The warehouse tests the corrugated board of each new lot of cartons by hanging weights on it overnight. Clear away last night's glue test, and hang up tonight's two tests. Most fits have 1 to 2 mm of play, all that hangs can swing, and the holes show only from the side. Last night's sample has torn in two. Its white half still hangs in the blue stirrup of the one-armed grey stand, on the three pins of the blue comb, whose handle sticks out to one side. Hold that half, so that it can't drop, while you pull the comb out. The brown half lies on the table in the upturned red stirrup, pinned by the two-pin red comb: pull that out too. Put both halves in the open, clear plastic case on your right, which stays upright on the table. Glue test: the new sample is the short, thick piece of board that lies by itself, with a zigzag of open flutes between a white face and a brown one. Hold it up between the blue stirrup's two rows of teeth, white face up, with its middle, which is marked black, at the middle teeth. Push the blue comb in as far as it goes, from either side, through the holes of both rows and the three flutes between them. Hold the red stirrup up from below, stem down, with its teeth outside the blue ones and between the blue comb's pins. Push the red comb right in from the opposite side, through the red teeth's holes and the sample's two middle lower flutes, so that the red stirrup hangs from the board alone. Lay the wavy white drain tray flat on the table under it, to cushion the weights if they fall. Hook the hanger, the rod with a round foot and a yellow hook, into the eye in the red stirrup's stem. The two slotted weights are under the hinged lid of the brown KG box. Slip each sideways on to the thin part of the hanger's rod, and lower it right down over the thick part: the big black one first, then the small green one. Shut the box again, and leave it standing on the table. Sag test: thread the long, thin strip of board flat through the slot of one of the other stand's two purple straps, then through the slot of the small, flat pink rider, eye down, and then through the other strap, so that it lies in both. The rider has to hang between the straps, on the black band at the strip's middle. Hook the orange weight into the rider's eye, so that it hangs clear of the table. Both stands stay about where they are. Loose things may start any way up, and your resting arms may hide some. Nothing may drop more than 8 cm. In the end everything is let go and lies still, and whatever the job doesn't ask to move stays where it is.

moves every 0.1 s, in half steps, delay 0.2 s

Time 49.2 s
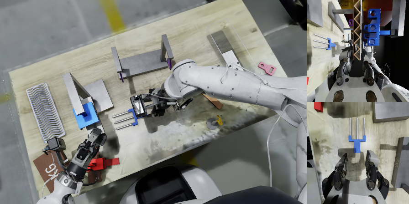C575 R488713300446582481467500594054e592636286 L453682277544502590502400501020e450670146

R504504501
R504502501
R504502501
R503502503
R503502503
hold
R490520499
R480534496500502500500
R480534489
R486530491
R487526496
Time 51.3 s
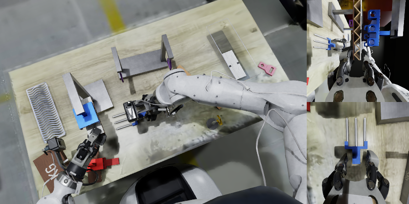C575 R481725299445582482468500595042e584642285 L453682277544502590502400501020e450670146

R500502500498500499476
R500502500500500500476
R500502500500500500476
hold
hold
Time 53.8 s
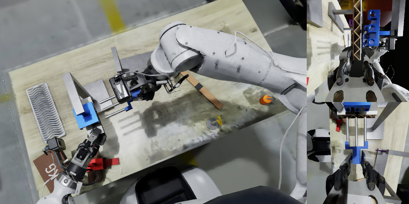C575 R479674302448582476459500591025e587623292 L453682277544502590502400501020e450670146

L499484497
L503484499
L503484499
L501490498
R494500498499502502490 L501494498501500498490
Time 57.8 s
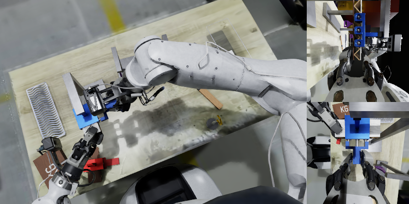C575 R460674293443578475459498591025e574626293 L452675277544500590499400500020e450670145

R491500497
R494500498
R496500499
hold
hold
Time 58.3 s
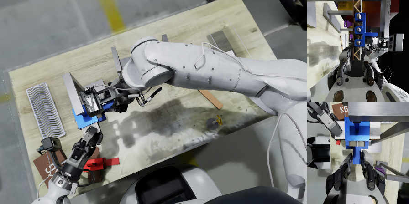C575 R459674293443579476459498591025e572626293 L452675277544500590499400500020e450670145

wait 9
R496498499500500500520 L503500499500500500520
R496498499500500500520 L503500499500500500520
R498498499500500500517 L500500500500500500516
L494500500
R518478508 L485500480
R537454516 L476502463
R530458518 L476504469
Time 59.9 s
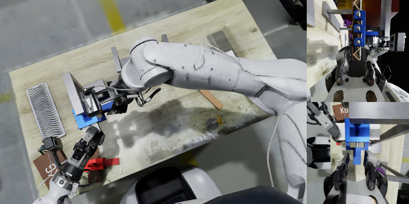C575 R460673293444579475459499591043e573625293 L452674276545499589499400499038e450669144

R532460511501502498500 L476504469
R544454500502502494500 L472502463499500502500
R536458506503504497500 L475506468
R517484474504506493500 L473506472497500503500
R510508444504508487500 L473504468
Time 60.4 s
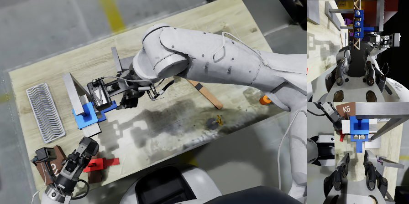C575 R468661295444580477460499592043e579621293 L448675267545499589499400500038e449666138

R507512429502504486500 L469504467499500504500
R499520432502504488500 L463508473496504507500
R492530434504504489500 L452512480493506508500
R492534434503502491500 L446514484493506508500
R492538434504502489500 L447514487493506508500
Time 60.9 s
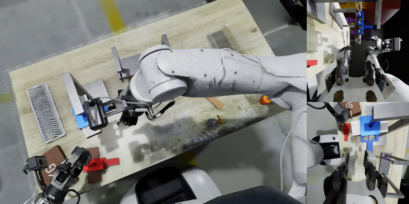C575 R468665280451586483468500595043e577620294 L441676261549503587502400502038e445663135

R493540437504504487500 L445514488492506510500
R492540434504504487500 L446512491494506511500
R486542439504504487496 L444512492495506509500
R481544441505504485500 L443512494493506508500
R480544445507506485500 L442510496492506510500
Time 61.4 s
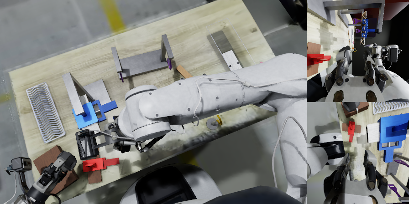C575 R465674265459590489473500596042e566621293 L430679257555511583509401507038e435661137

R471544453504506487500e428488489 L445510495493506508500
R464546457502506488500e425488484 L444510492493506508500
R460544468503508491500 L446510493495504509500
R457546471502506492500 L445508495495504509500
R455550477501504492500 L444508492493504508500
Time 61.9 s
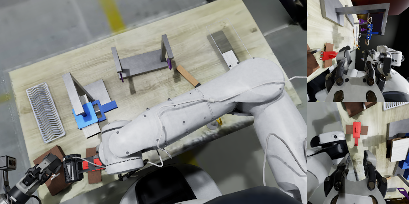C575 R457685253468595494479499598040e549622290 L418682256559520578517402512038e424658141

R458548482501506492500 L447506493496504507500e453470510
R474532489501504496500 L466504495e461470502
R480528496501502498500e475496487 L472508495494502504500
R480528502499502496500e477494488 L474508496494502504500
R481526506 L472502497496502505500
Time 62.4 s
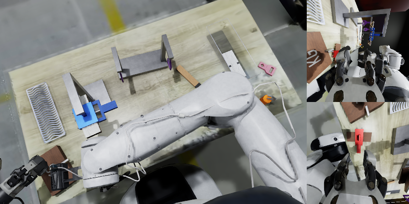C575 R448694249471596495482500598040e537625284 L409684254562525574521403515038e416653144

R484522505 L476502496e473474504
R489520503501502498500 L480502498e473472499
R492516504 L482506496497502503500
R493514502 L486504498
R493514502501502498500 L484500499
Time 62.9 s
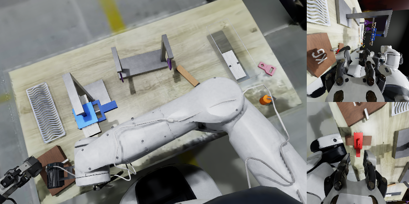C575 R444699249473596496483500599040e532625281 L405685253563528572524404517038e411649145

R491514501 L484502499499500504500e481478500
R493514502 L485500499e477472499
R497510503 L490502499
R499504502 L494502500
L494498500
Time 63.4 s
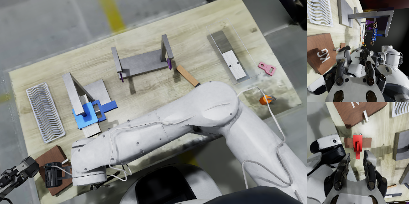C575 R442701250474596496484500599040e531626280 L403685253563530572525405517038e408646146

L494498500
L494498500
L494498500
L494498500
L494498500
L496498501
L496498501
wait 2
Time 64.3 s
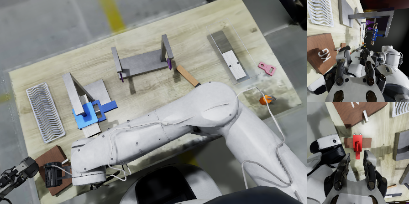C575 R442701250474596496484500599040e530627279 L402685253563530572526405517038e407645146

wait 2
R494522500
R489540501
R492540499
R492532499
R490526499
R492524498
R494520498
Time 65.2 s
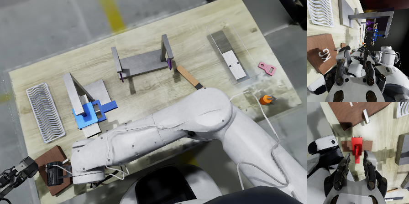C575 R440710250474597496484500599040e528630277 L402685253563530572526405517038e407645146

R496516499
R496514499e501520492
R496514499e501520492
R497514495
R496510499
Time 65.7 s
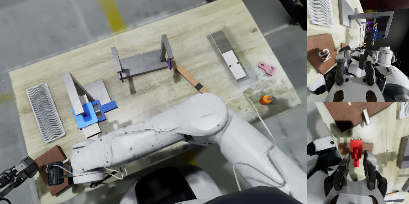C575 R439714250474597496484499599040e527633275 L402685253563530572526405517038e407645146

R496506499498500499461
R498502499500500500461
R499500497500502500474
R501500498500500500494
R501500498499500502495
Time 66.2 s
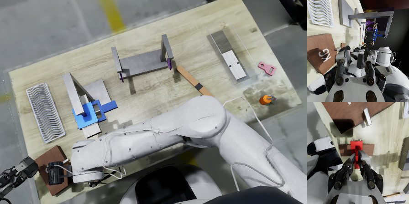C575 R438715250474597496484500599007e527634274 L402685253563530572526405517038e407645146

R501500498499500502495
hold
hold
hold
hold
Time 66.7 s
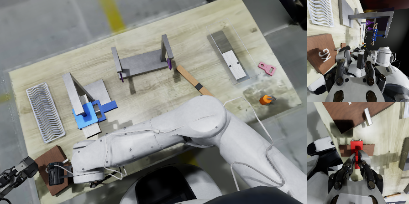C575 R438715250474596496484500599007e528633275 L402685253563530572526405517038e407645146

R500472500500498500495
R502446501502496501495
R506442500506480506495
R516456497510466509495
R525468500510464509495 Le488482498
R528472503510464508495 Le486478498
R537480508510462508495e543490529 L503506497
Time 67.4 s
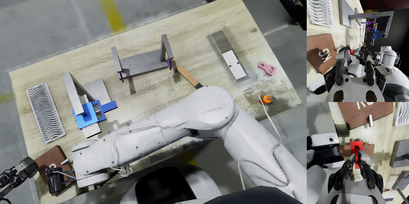C575 R441705248470595495465494593007e532629280 L402684253562529573525405517038e407645146

R544484508508462507495e551494531 L503506499
R549490510506464506495 L528512509498506499500
R551492512508464509495 L556518521498512499500
R553498517508464507495 L571520528499514497500
R551500517506462506495 L570520529501514498500
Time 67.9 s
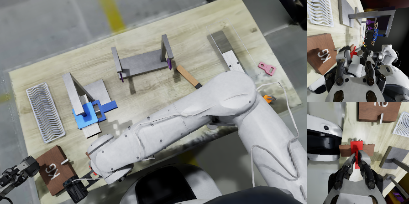C575 R452701250466594491436484575007e543625287 L407687254565531569526405517038e406644147

R545500517508462507495 L570520531500514500500e501518528
R540502519508464507495 L570520531500514500500e501516528
R534500518508464507495e542496512 L570520529500514500500
R530498518508464507495e539498509 L571518528500514500500
R525496514508464507495 L571516528502514501500
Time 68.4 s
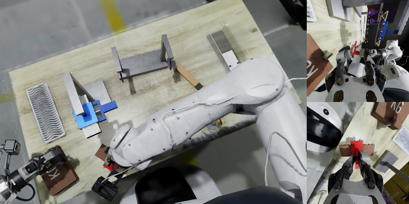C575 R463702254464592485415475546007e555621292 L423692262573531561528405515038e407649154

R524494516508464507495 L570516529502514501500
R529494520507464504495 L570518529500514500500
R535494522507464504495 L568518529500512500500
R544496527507464504495 L568520529500510500500
R552498528506464502495e534454507 L568520531499508497500
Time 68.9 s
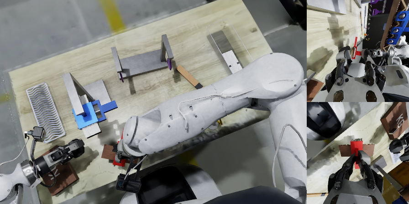C575 R471701257465591479406468513007e564618294 L440697268579532552531405511038e410655162

R557498531506464500495e528440505 L570520531499506497500
R560498536509462499495 L568520531501506498500
R560500536509462499495 L570518529501506498500
R557500531509464499495 L570516529501506498500
R546500528509468499495e499438496 L565514526501506498500
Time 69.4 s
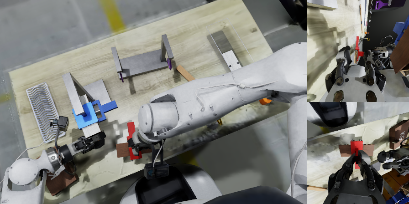C575 R485701264474592472408467477007e571608295 L456702276582531548530405509038e415661170

R535498522507472498495e489442494 L554512522500506500500
R527498521508476496495 L544510519
R512498514504488499495 L528504511500504500500
R507498511504490501495 L523504507
R510500509504488499495 L522506509
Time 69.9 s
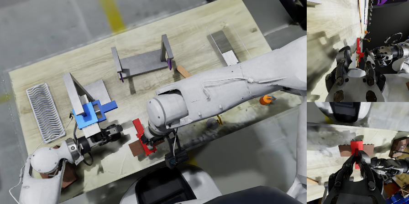C575 R493701268481594472416470456007e572598294 L468704281584530544530405508038e420664177

R510500509504490499495 L525506508501502498500
R506498508503490499495 L521504507501504498500
R504498508503492499495 L519504506
R501498509504492501495 L517502506
R504498508502492501495 L518504504
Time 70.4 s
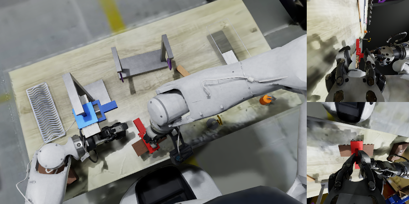C575 R496701269484595472420471447007e571596294 L472705283585530543530405507038e422665180

R506498506503492499495 L517504506502502501500
R502498507 L513504504
R499498504 L508502502
L504500499
L504500499
